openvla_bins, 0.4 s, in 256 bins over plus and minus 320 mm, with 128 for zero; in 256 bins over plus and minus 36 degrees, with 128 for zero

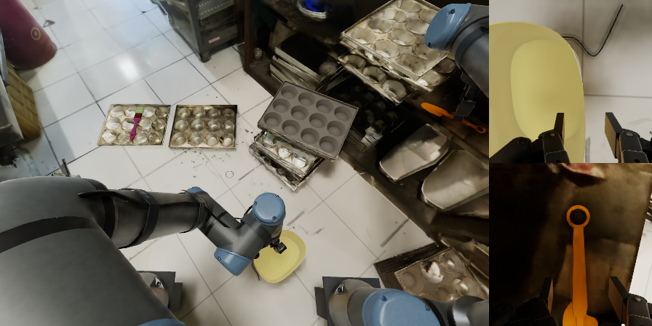R 633 -149 665, 29 59 75, -58 73 -35, 54. L 82 262 776, 8 52 85, -61 -64 46, 40. Camera 1007, -1 -44 -90

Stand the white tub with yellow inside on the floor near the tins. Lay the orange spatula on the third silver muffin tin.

128 129 129 128 128 128 156 128 129 130 128 128 128 116
